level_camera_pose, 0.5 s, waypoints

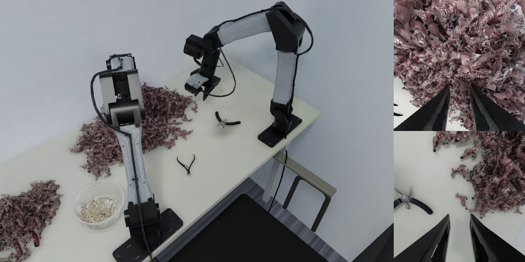R 16 716 884, -21 97 -13, -83 -11 54, 36. L -232 740 770, 0 100 0, -35 0 94, 37. Camera 787, 0 72 69, 100 0 0
R504679471479597487417489554036 L442685442500600500465500594037

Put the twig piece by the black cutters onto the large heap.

R504679471479597487417489554037 L443687443500600499465501594038
